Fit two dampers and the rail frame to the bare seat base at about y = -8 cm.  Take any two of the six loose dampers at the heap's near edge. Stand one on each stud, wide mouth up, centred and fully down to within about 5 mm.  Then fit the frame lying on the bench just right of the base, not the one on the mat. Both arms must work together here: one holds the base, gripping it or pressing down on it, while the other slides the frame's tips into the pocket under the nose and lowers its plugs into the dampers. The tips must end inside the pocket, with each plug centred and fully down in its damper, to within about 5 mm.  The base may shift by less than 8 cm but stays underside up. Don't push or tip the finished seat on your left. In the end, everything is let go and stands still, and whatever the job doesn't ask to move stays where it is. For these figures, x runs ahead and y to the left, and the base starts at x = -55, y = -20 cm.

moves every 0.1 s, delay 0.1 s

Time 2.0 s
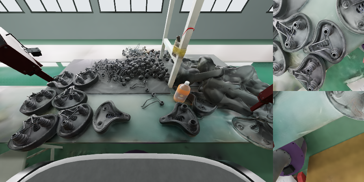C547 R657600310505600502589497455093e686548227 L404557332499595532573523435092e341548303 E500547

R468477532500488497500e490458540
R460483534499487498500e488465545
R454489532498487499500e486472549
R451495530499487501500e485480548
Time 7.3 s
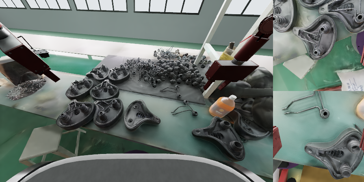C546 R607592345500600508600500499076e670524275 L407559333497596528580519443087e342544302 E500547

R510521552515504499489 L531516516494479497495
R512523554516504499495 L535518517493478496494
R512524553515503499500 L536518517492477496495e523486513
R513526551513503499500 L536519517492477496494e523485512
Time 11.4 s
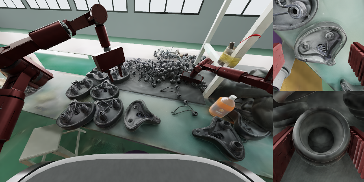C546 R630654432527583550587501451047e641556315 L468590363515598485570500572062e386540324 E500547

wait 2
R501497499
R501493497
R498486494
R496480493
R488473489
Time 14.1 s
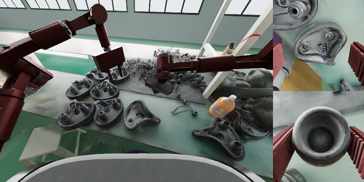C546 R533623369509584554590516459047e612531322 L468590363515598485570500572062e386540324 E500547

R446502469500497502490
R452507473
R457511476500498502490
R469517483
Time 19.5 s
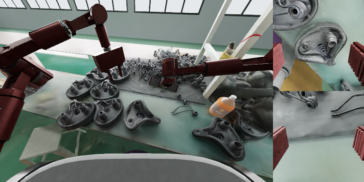C546 R545619378511574566595513470063e621531320 L468590363515598485570500572062e386540324 E500547

R551492536504500496500
R549498534504499496500
R548503533504499496500
R546510531504499496500
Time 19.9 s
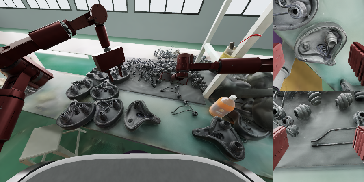C546 R565617393514569571596509473063e635530314 L468590363515598485570500572062e386540324 E500547

R545514531503499496500
R544517530503499496500
R545517531504500497500
R545518530503500497500
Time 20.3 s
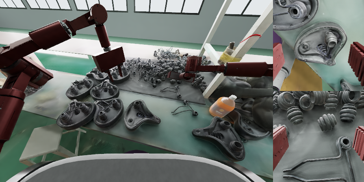C546 R584622407516564575597505475063e643534310 L468590363515598485570500572062e386540324 E500547

R545518530503499496500
R538515525503499496500
R531512520503500497500
R521509515e506511498
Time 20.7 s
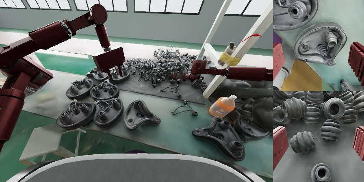C546 R601628419519559578597501476063e648539308 L468590363515598485570500572062e386540324 E500547

R512506509
R506503504
R502501501
hold
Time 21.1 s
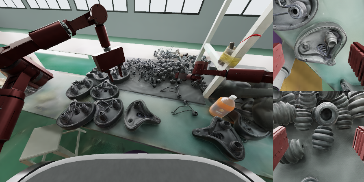C546 R606631423519558579597501476063e649541308 L468590363515598485570500572062e386540324 E500547

hold
R503503504500499499500
R505506509
R509513517501500500500
R513518524
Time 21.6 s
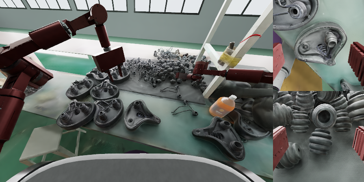C546 R608632426520558579597500476063e649543308 L468590363515598485570500572062e386540324 E500547

R514521526501500499500
R513520526
R508518522501499500500
R506515520
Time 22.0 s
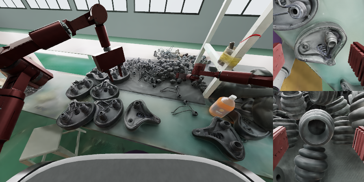C546 R614640437520556580597500476063e645549312 L468590363515598485570500572062e386540324 E500547

R504513517
R503513516
R502510511
R501506507
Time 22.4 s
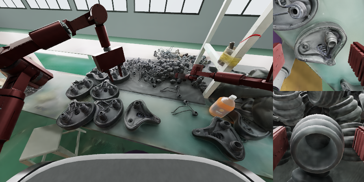C546 R616645444519556581597501477063e641554315 L468590363515598485570500572062e386540324 E500547

R501503504500500500462
R500501501500500500462
R500500500500500500478
R500500500500500500479
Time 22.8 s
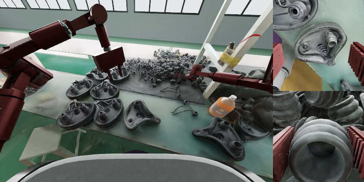C546 R617646446520556581597500476047e640555316 L468590363515598485570500572062e386540324 E500547

R500501500500500500479
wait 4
R499496499
R499492497
R498486494
R495480492
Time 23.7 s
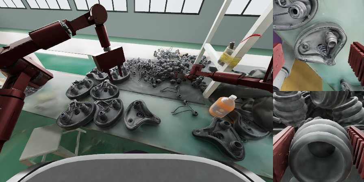C546 R614644445519556581597501477047e640554315 L468590363515598485570500572062e386540324 E500547

R489476485498500501490
R483473478496500501490
R474476471495499502490
R467478465494499503490
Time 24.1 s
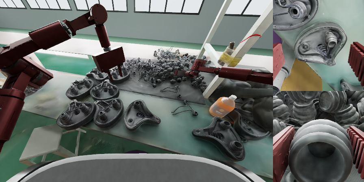C546 R608634437518559578597501477047e643546312 L468590363515598485570500572062e386540324 E500547

R461481460493499504490
R457483458492498504490
R457486458492498504490
R455487456492498504490
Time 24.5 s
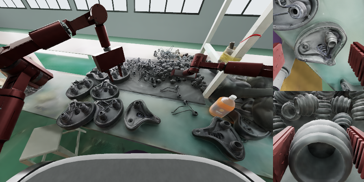C546 R592627419513569571598504479047e645537310 L468590363515598485570500572062e386540324 E500547

R454489455492498504490
R456491457492499504490
R454495456491498504490
R454498456491498504490
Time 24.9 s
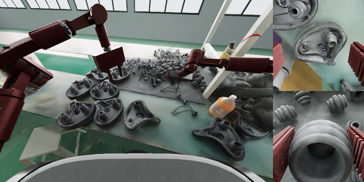C546 R573623400507578562598507480047e642531310 L468590363515598485570500572062e386540324 E500547

R455500455492498504490
R454501455492498504490
R453501455491498503490
R453501455491498503490
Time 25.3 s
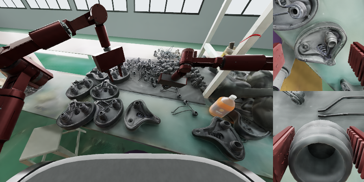C546 R554623380501586551598511481047e635529313 L468590363515598485570500572062e386540324 E500547

R453501454491498504490
R454501455491498504490
R454501455491498504490
R454501454492498504490
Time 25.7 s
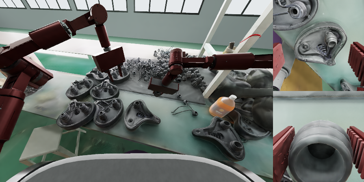C546 R534623361494592540597514481047e625529318 L468590363515598485570500572062e386540324 E500547

R453501453491498504490
R454502455491498504490
R455502456492498504490
R454502455492498503490
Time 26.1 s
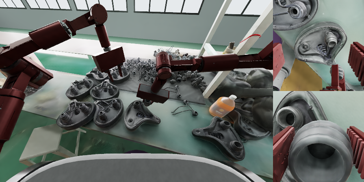C546 R514623341488595527597518482047e612531322 L468590363515598485570500572062e386540324 E500547

R460506461492498503490
R464511466493498503490
R472517476495499502490
R479521483497499501490
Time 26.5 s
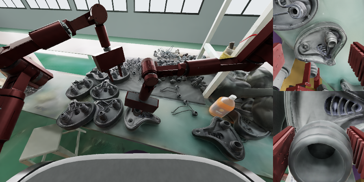C546 R498626325483597516596520482047e599535325 L468590363515598485570500572062e386540324 E500547

R487521491
R494521497
R497516500
R498510501
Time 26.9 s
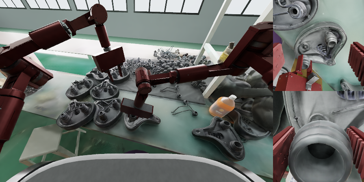C546 R493635322482597514596520482047e594540327 L468590363515598485570500572062e386540324 E500547

R499505500
hold
hold
hold
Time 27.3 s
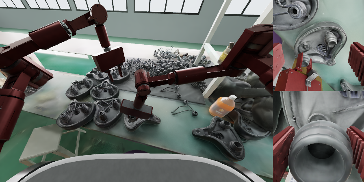C546 R492637322482597514596520482047e593542327 L468590363515598485570500572062e386540324 E500547

R499502502502500501490
R498505504503501503490
R498509507506502504490
R497512509508502504490
R497512506506500503490
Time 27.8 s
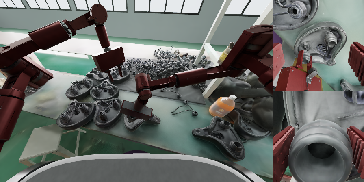C546 R491639324478595522595526482047e593542327 L468590363515598485570500572062e386540324 E500547

R498511503503500502490
R498510501
R498509500
R499507500
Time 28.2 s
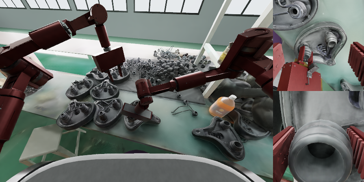C546 R490644325476594526594529483047e593544327 L468590363515598485570500572062e386540324 E500547

R499506500
R499503500
hold
hold
